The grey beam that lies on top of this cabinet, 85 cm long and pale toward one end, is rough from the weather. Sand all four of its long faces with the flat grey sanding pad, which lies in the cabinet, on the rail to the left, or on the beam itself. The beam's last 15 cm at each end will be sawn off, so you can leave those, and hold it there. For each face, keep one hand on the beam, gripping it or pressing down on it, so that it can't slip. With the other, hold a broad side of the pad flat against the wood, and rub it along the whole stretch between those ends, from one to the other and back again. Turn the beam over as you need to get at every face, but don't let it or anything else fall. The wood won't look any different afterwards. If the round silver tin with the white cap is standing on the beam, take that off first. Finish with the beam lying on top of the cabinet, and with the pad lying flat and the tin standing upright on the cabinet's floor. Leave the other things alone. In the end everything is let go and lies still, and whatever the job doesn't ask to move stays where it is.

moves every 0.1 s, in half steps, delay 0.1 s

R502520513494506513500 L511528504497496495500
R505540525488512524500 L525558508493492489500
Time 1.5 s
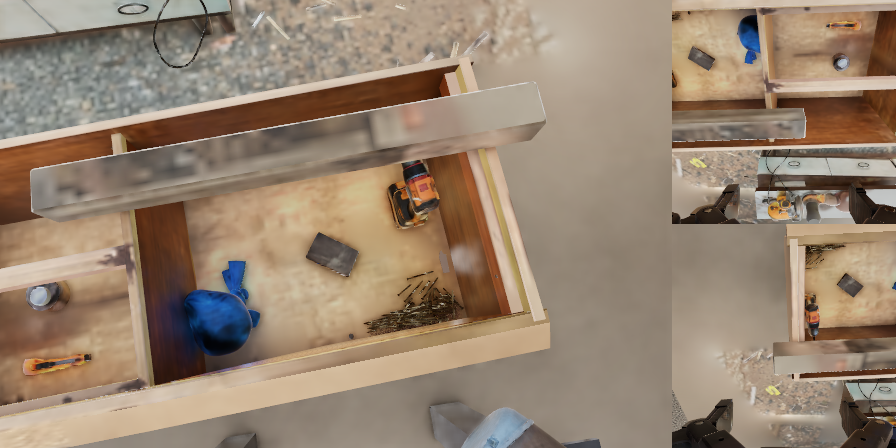C578 R585606284493587548401499486088 L400603257491586551401500484087

R508568542481520542500 L538590514489486482500
R510590555473526554500 L549614517486482479500
R511604564468532563500 L555628519484480476500
R514612569462534568500 L559636520483480474500
R513616571458536569500 L559638520483478474500
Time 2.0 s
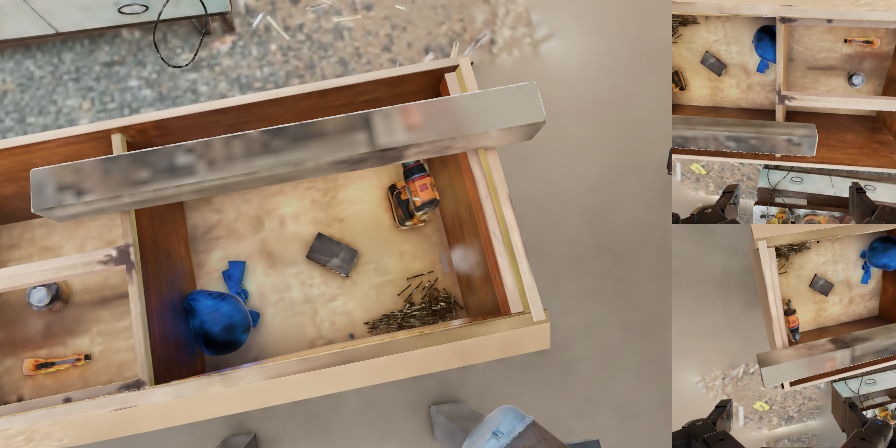C578 R586616291478589541403477497088 L405616259496589546403507476087

R515618574456536568500 L561640521482478476500
R515618574452534567500 L561642521481478475500
R515618574451534564500 L561642519481478475500
R515618574449534564500 L561642519480478477500
R514618576447532563500 L561642519480478477500
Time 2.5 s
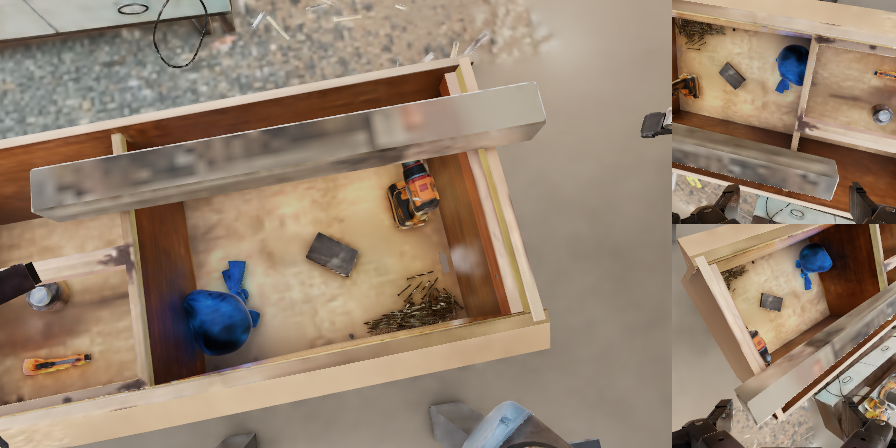C578 R587633302453584526418447523088 L414637262503593537408517464087

R516618576444532560500 L561642519480478477500
R516618576442530559500 L561642521480478477500
R516618576438528558500 L561640521479478479500
R516618576436526558500 L561640521479478479500
R514618576435524555500 L561640521479478481500
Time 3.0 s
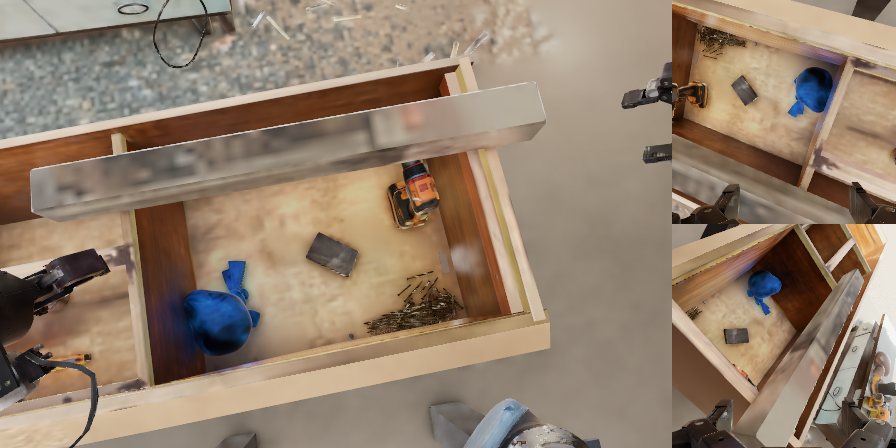C578 R590651313431571512443436552088 L423658265510595528415523452087

R514618576433522554500 L561640519479478481500
R514618576431520554500 L561642521478478483500
R514620576430516551500 L561642521480478483500
R514620576428514551500 L561640521480478483500
R514620576426512548500 L561640521480478483500
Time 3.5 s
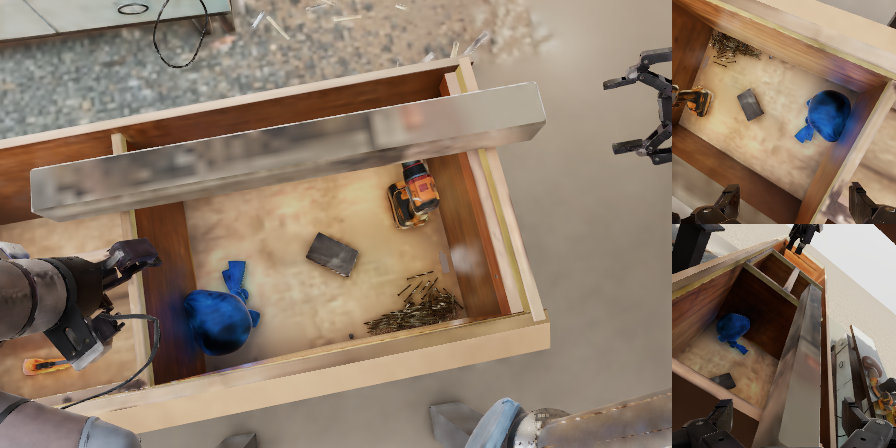C578 R592668324414551499468447579088 L432679269517597519424525440087

R514620576426508548500 L562640522479478485500
R514620578424506548500 L562640522479478485500
R512618575425504546500 L562640523479480487500
R512616575426500544500 L564640524481480488500
R509604564434498538500 L563640526481482488500
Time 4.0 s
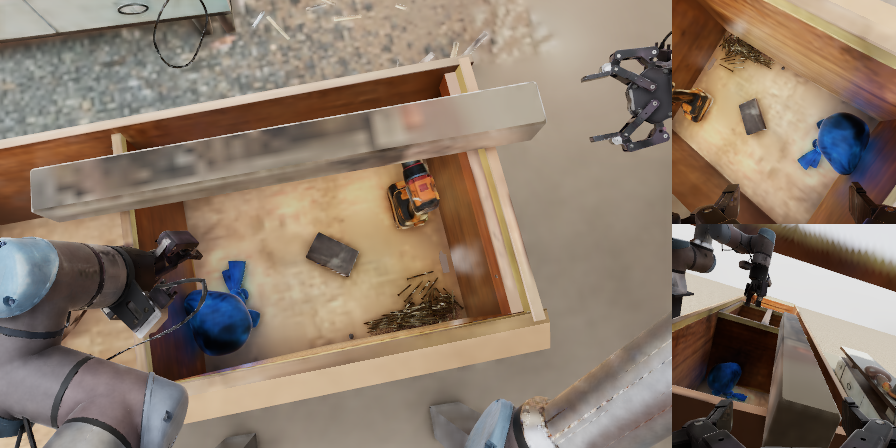C578 R595686336404525488482475595088 L441700272523597511434524429087

R507590557444498533500 L564638528482482490500
R505564539459498523500 L564636530482484490500
R501542523474498515500 L564636530484484491500
R500524513485498508500 L565636533483484493500
R500512506492500504500 L565636533485484493500
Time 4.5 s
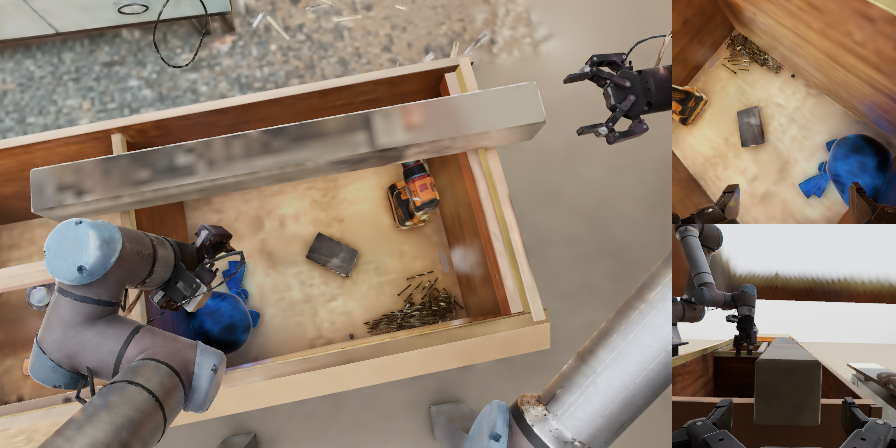C578 R596698344402506484483499599088 L451721277528596504442520421087

R499506504 L567636533487486496500
L566636535487486496500
L566636535489488496500
L568636538489488496500
L568634538490490499500
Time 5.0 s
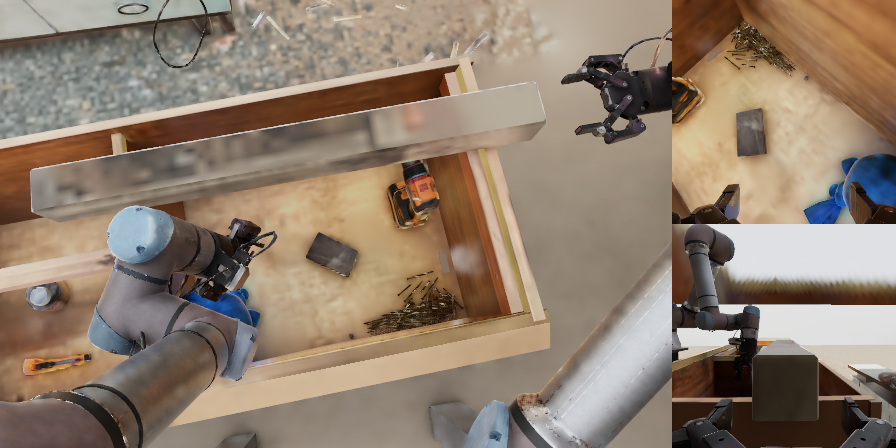C578 R596699344401504483483501599088 L460741282530595499448515416087

L568634538492490500500
L568634536492490500500
L568634536494490500500
L571634535496492501500
L572634533496492501500
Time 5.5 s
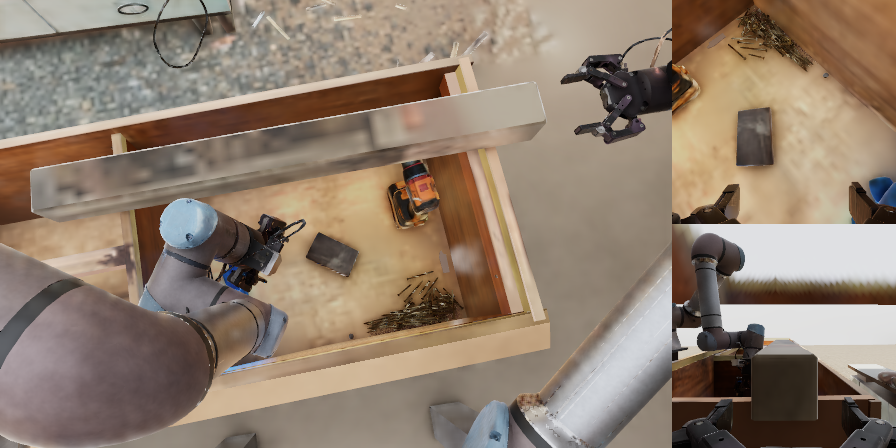C578 R596699344401504484484501599088 L471761287530595496453512412087

L572634533497492503500
L572634533497492503500
L564624528499492504500
L559612527499494504500
L543582517
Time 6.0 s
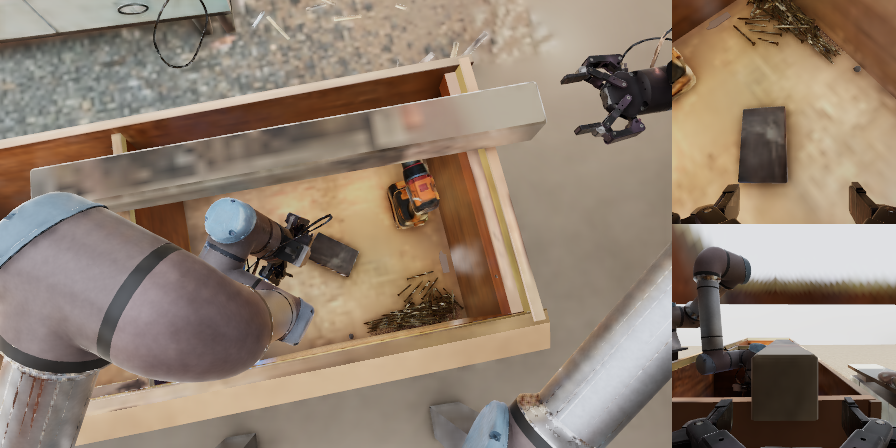C578 R596699344401504484484501599088 L481781292529595496457510410087

L528554511
L517530507
L508516502
L504508501
L502504501
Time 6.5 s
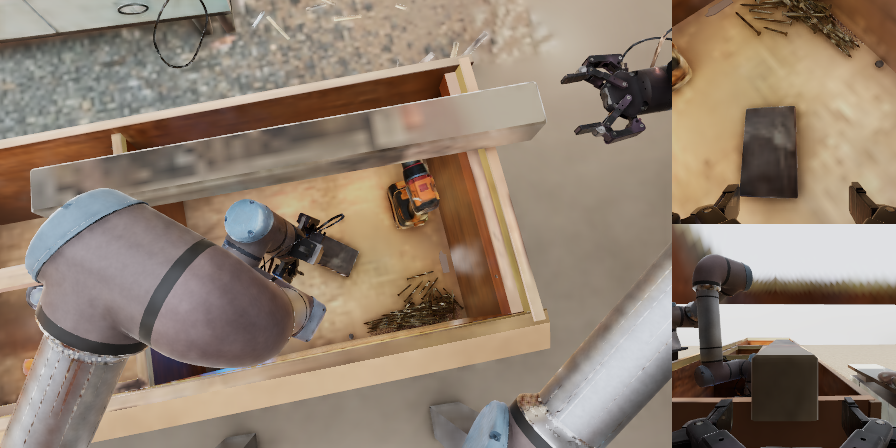C578 R596699344401504484484501599088 L485789294529596496458509410087

hold
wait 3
R478498491 L517514505497500503500
R455496484 L536530511494500506500
R426496477 L559554518490500513500
R399496475 L577574522488500517500
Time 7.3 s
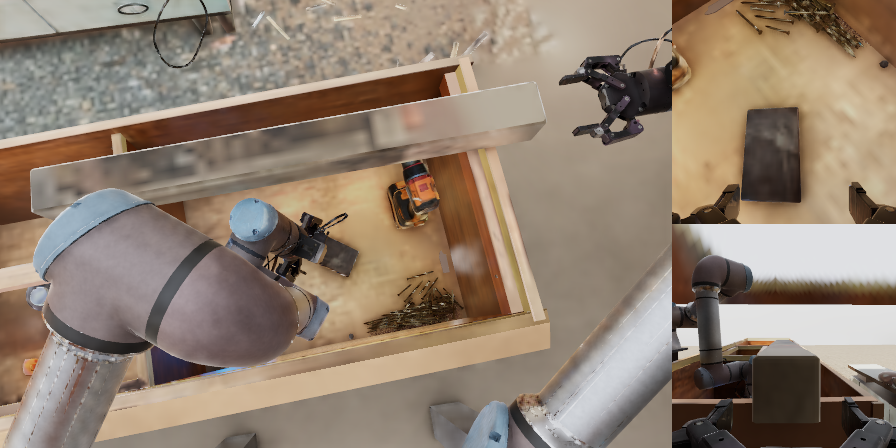C578 R594699344401504484484501599088 L487791295527596495458508410087

R395500476 L572586518489500515500
R394502477 L563592511492500512500
R409502482 L545584504495500509500
R424502487 L532574499
R449502490 L518552497
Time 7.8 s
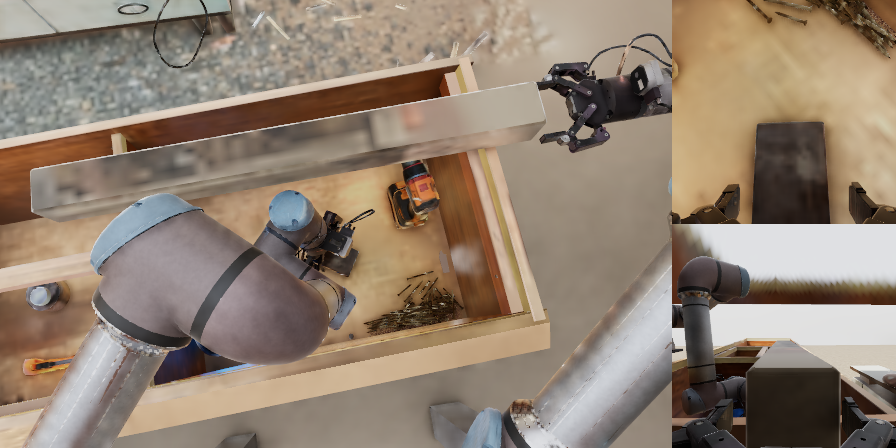C578 R580699340401504483483501599088 L497802297521597491457500410087

R466500494 L509532499
R482500497 L504518499
R490500499 L503510499
R494500498501500498461 L501506498498500499461
R496500499501500498461 L501504498498500499461
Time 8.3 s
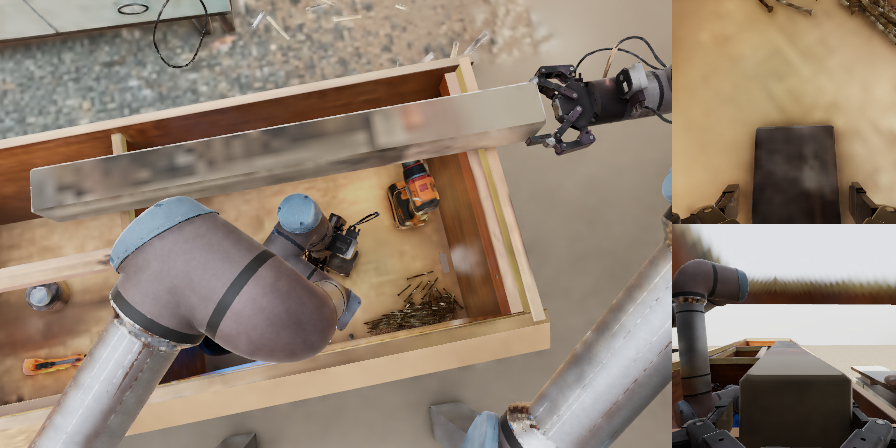C578 R575699339401504484484501599088 L499807297520598490457500410087

R498500499501500498461 L501502498498500499461
hold
R499500497500500500469 L500500500500500500468
R499500497499500502471 L497500501500500500480
R499500497499500502471 L497500501500500500480
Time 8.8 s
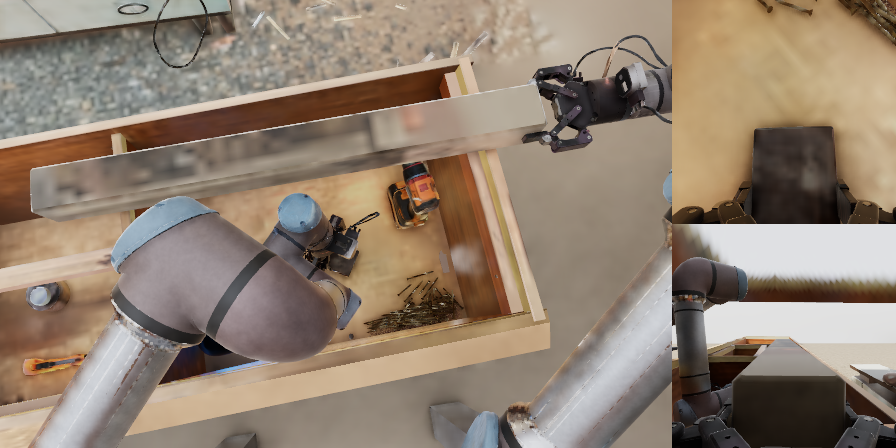C578 R574699340401505484484500599078 L499808297520597490457499410068

R499500497499500502471 L497498501500500500480
L500500500
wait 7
L492470498501500496490
L482442497502498494490
L459416489504496487490
L439400487508494480490
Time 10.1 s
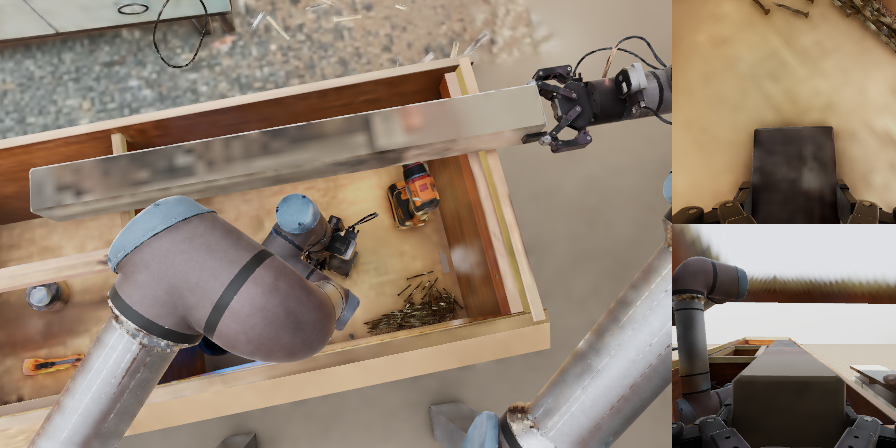C578 R574699339401505484484500599078 L498806296521597490458499409068

L422392480508494475490
L413388477509494471490
L411382476508494473490
L413378477508492475490
L419372477506492481490
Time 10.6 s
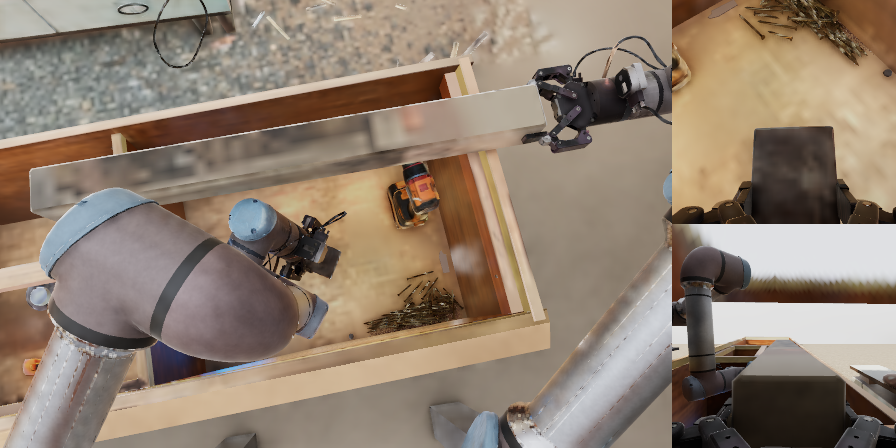C578 R574699339401505484484500599078 L487790293533594494461508408068

L426368477505494485490
L429364478504494489490
L434362477503494490490
L434362475502494492490
L435362473502494494490
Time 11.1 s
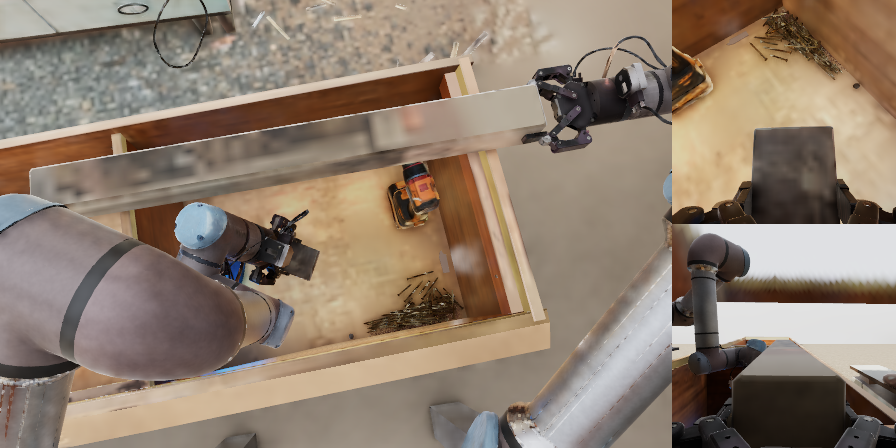C578 R574699339401505484484500599078 L476771290540592498465513407068

L436364472501492496490
L436364470501492498490
L434364469501492498490
L434364469500490500490
L432366468500490500490
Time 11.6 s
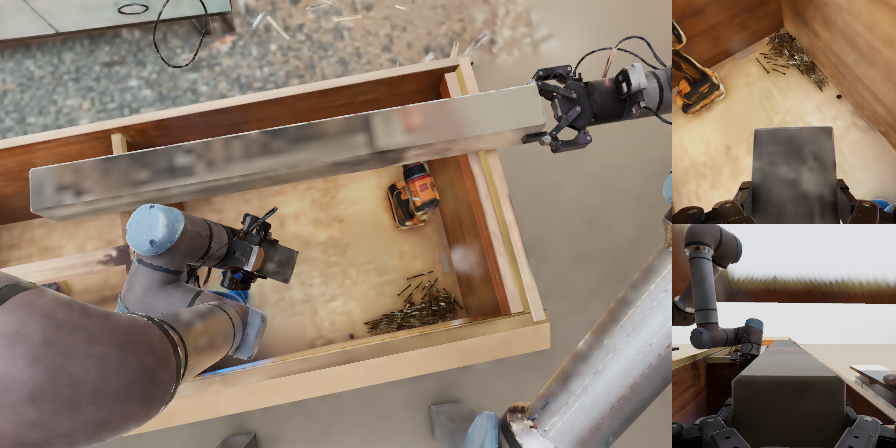C578 R574699339401505484484500599078 L466750286542591500469514406068

L432366468500490500490
L430368470499488502490
L429368472499488502490
L426368477499486504490
L422370480498486506490
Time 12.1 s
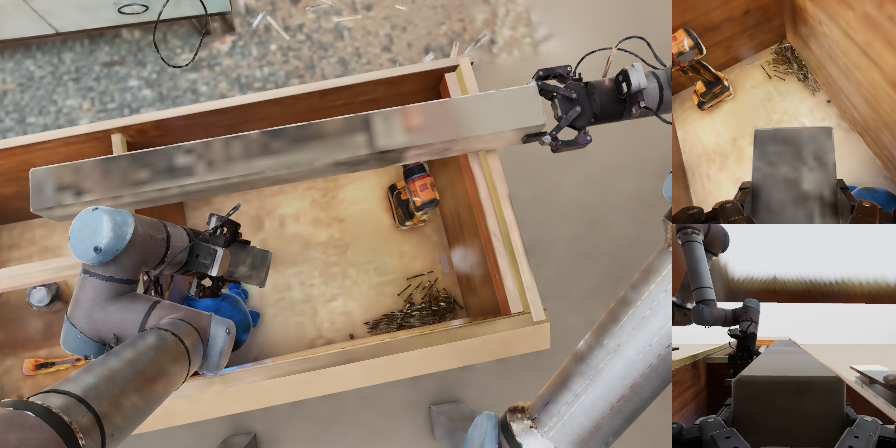C578 R574699339401505484484500599078 L456730282541591502474514404068

L419370483498484506490
L416372488498484508490
L412374494498482508490
L408376499496482507490
L403380508496480507490
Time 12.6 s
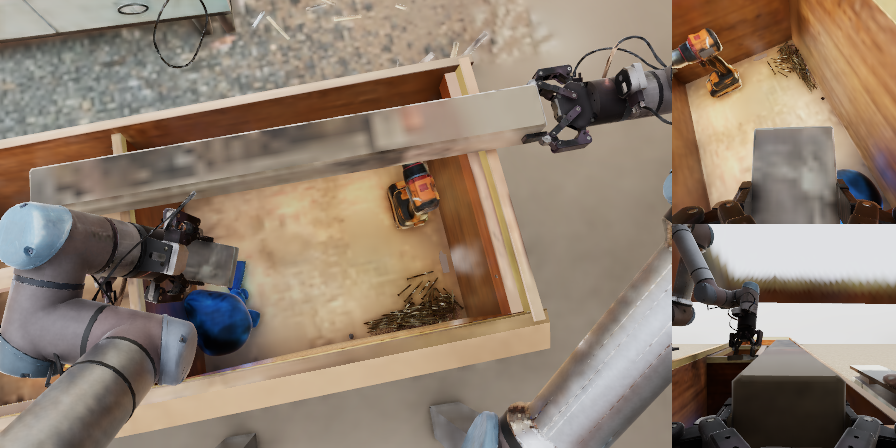C578 R574699339401505484484500599078 L444711279538592504482512402068

L402382513495480509490
L397388522495480509490
L392394529495478509490
L387404540495478509490
L384412550493478508490
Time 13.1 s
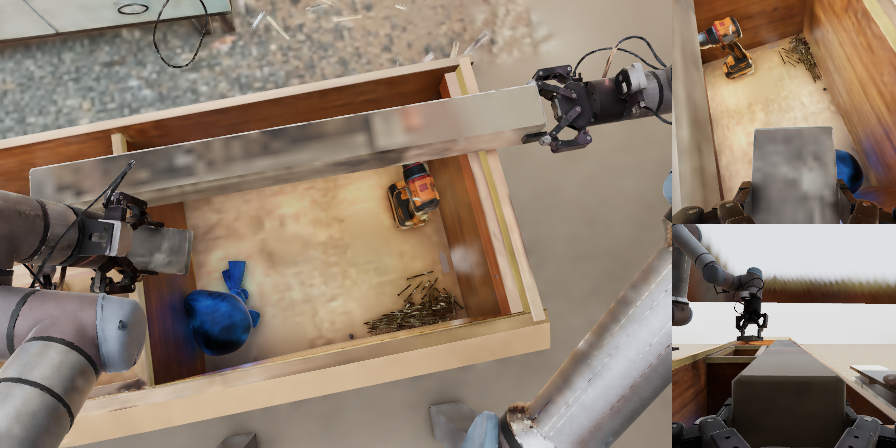C578 R574699339401505484484500599078 L430694282533594505492508401068

L382428562493478508490
L380440569492478506490
L379458580492478506490
L379472586492478506490
L382486591492480504490
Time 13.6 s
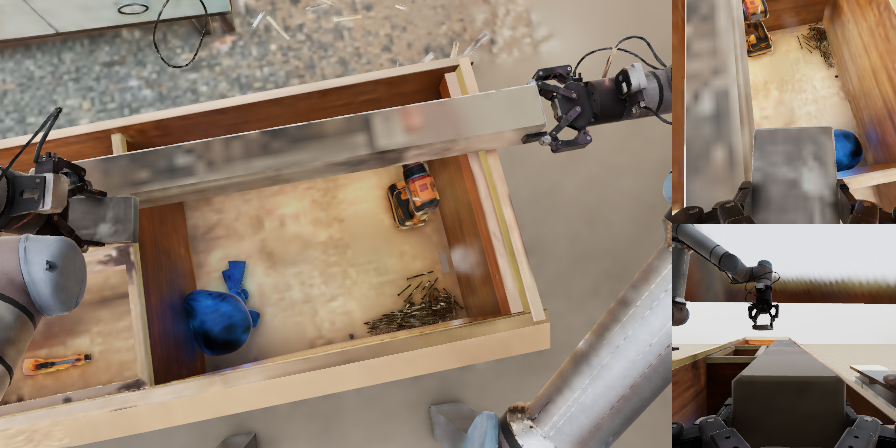C578 R574699339401505484484500599078 L412684292529595505503505400068

L382496595491480503490
L390516591491482503490
L397534587493482502490
L423550564495488503490
L447562542496492501490
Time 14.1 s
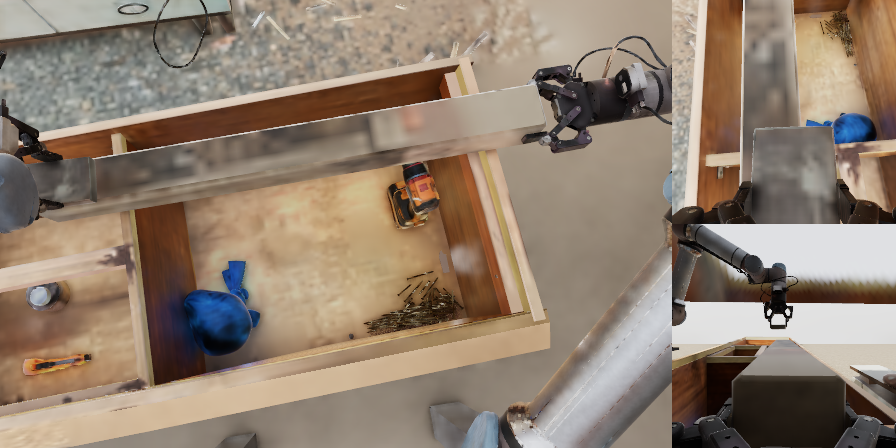C578 R574699339401505484484500599078 L396684305527596504513500401068

L468550523
L482536511
L490520505
L495510503
L496504501
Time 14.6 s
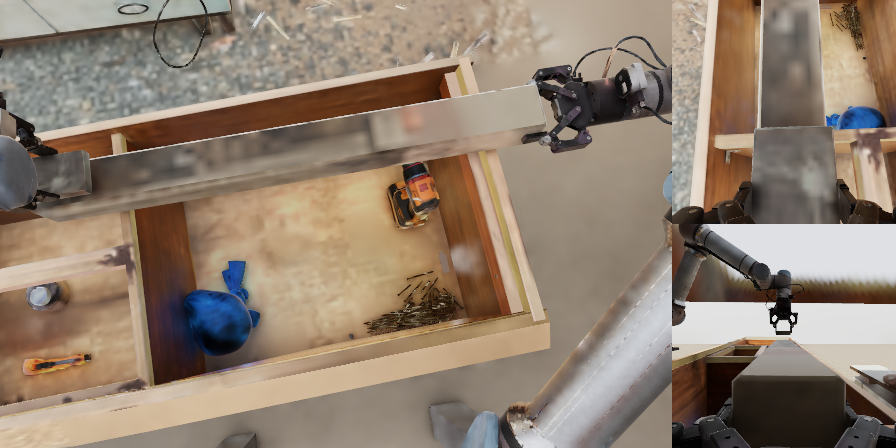C578 R574699339401505484484500599078 L391691309527596503516499401068

hold
hold
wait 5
L513504500499498510490
L525510501498498520490
L535516502495498530490
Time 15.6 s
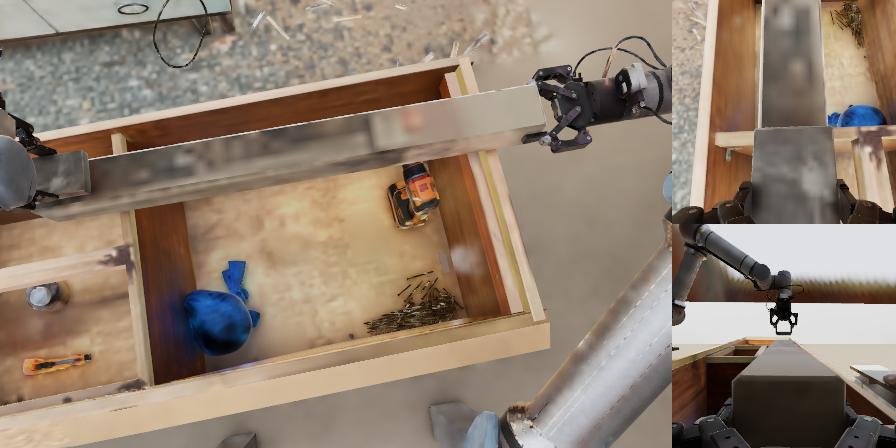C578 R574699339401505484484500599078 L390692309526597503516499401068

L541516502495500536490
L542516505494500538490
L542516505494500540490
L538514506494500540490
L534512504494500540490
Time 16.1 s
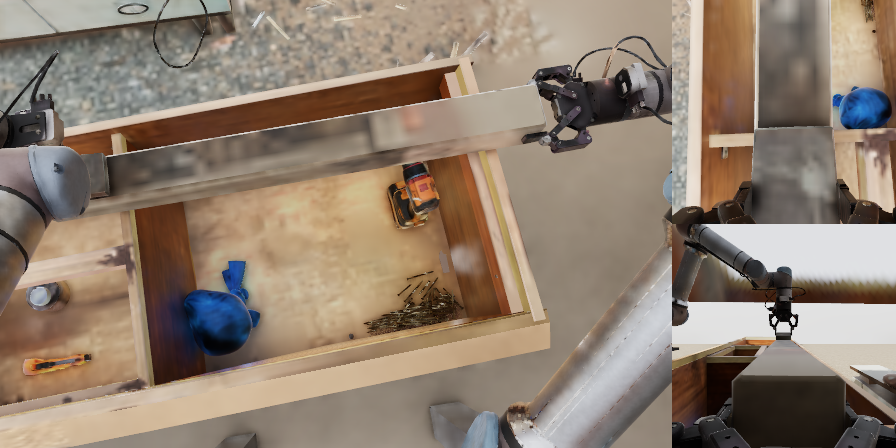C578 R574699339401505484484500599078 L396694310508600500516499401068

L530510503494500540490
L527510502493500542490
L521506500493500542490
L515504500493500542490
L521504500497500518490
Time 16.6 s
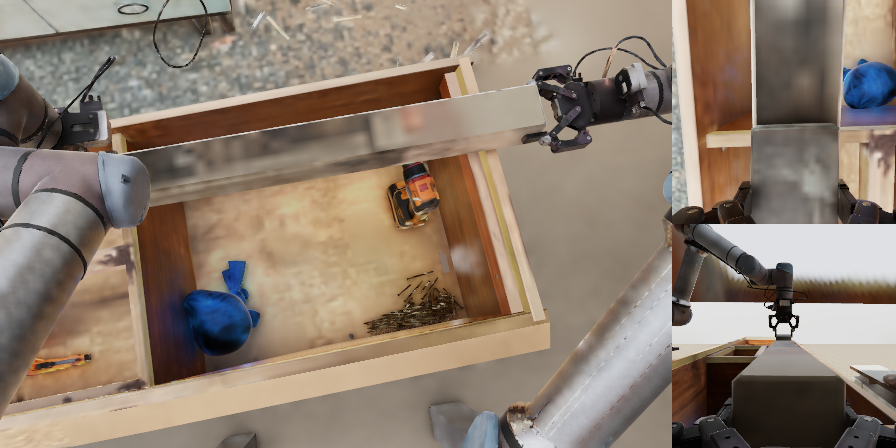C578 R574699339401505484484500599078 L400696311486599497517499401068

L529506501500500492490
L559502506503500482490
L584502512503500478490
L604498516504500480490
L620496518503502484490
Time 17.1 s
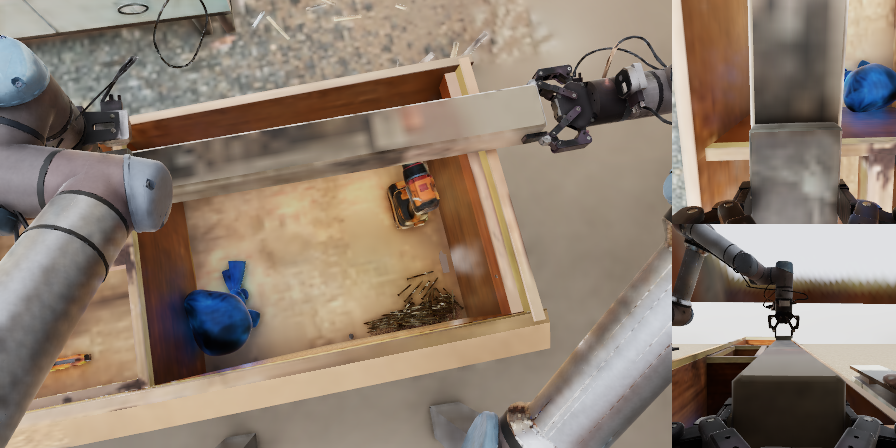C578 R574699339401505484484500599078 L406696312486599497517499401068

L628494521502500486490
L632492520502500486490
L634494521502500488490
L634494519502500488490
L634494519502500488490
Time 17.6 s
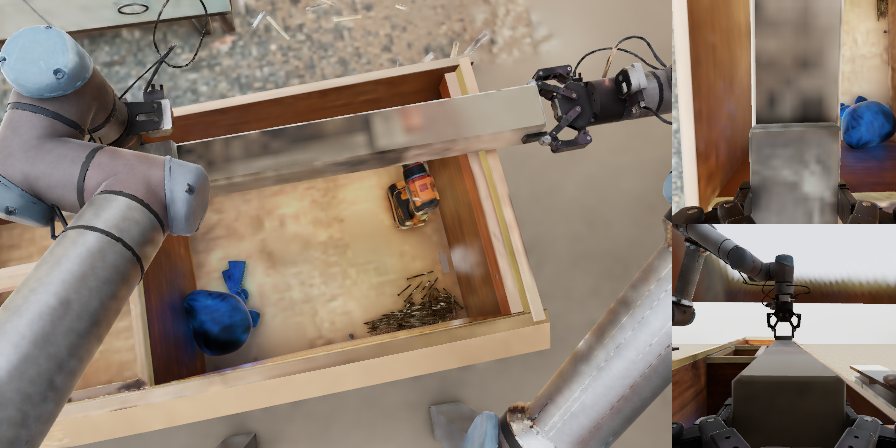C578 R574699339401505484484500599078 L425695315494600498517499401068

L634494519502500488490
L634494521502500488490
L634494521502500488490
L636496521502500488490
L636496521502500488490
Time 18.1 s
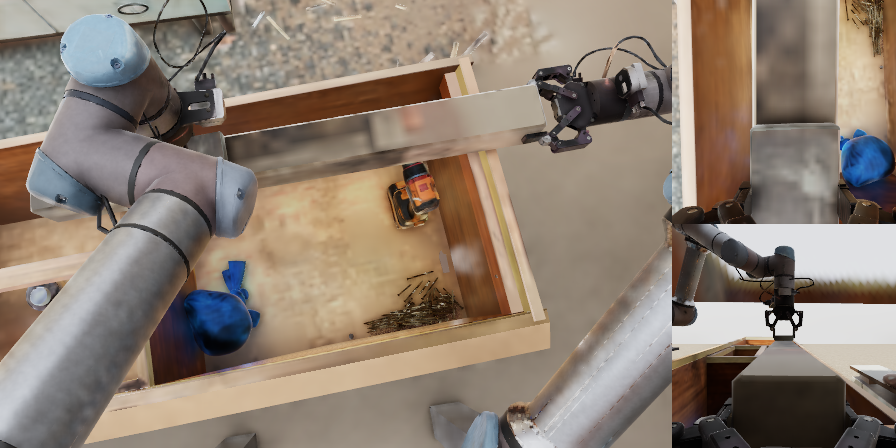C578 R574699339401505484484500599078 L444694318500600499517499401068

L636496521502500488490
L634494521502500488490
L634494521502500488490
L634494519502500488490
L634494519502500488490
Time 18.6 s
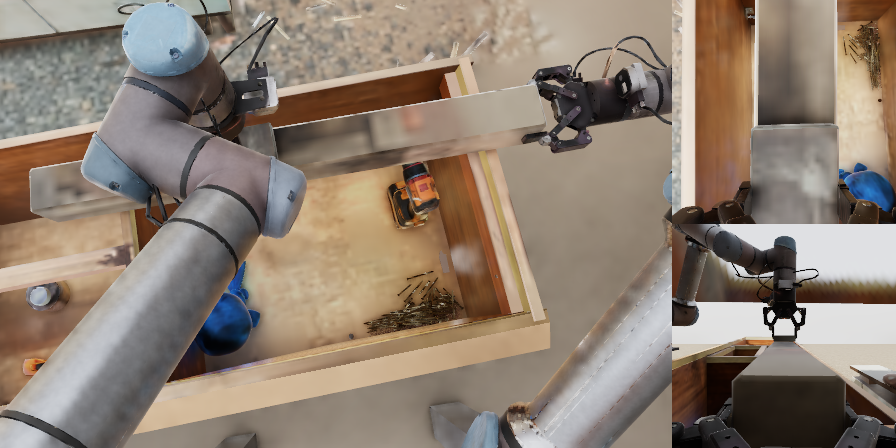C578 R574699339401505484484500599078 L464693321506600500517499401068

L634494519502500488490
L634494519502500488490
L634494521502500488490
L634494521502500488490
L636496521502500488490
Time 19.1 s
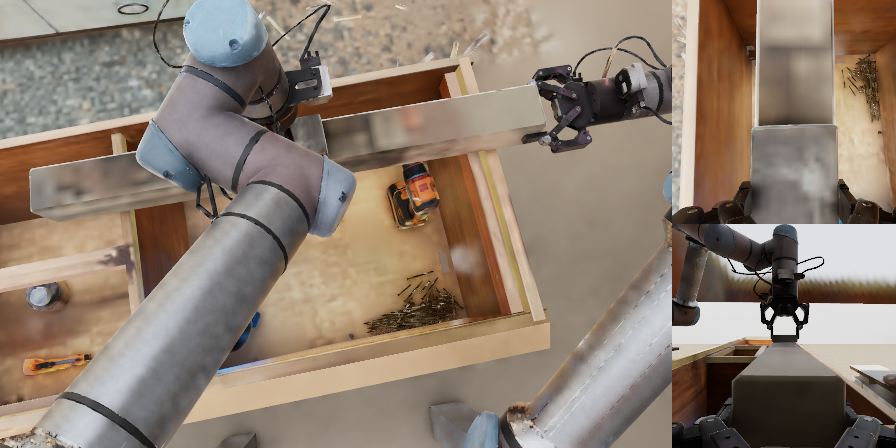C578 R574699339401505484484500599078 L484692325512599501517499401068

L636496519502500488490
L634496519502500488490
L634494519502500488490
L634494519502500488490
L634494519502500488490
